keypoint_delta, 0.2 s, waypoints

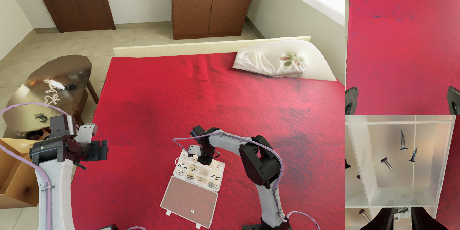R 144 885 413, 1 100 -1, 38 1 92, 16. L -316 590 323, -1 89 46, 100 -1 5, 90. Camera 907, -2 76 64, 100 3 0

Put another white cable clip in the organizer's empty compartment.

R500469499499500494502500503
